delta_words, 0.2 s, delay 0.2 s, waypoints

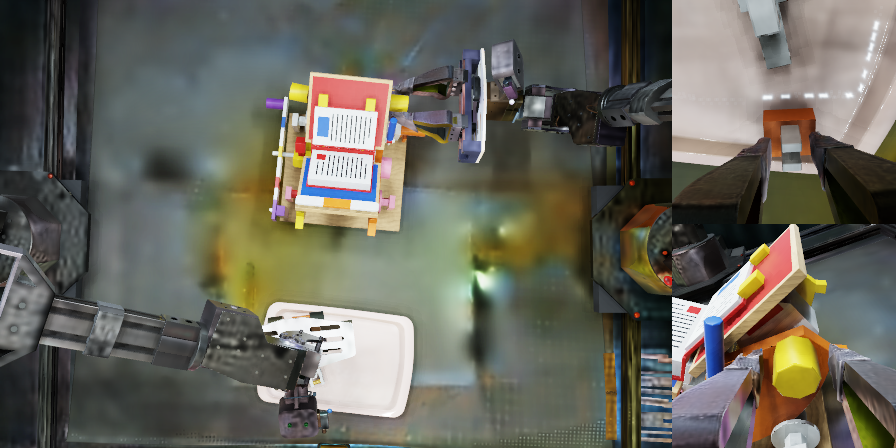R 78 735 193, -100 1 7, 7 28 96, 34. L -56 815 -111, 0 100 0, -99 0 -10, 19. Camera 846, -1 100 4, 100 1 0

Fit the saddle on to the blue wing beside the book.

R up 1 tipaway 0 close 34 L right 0 cw 1 tipleft 1 close 19
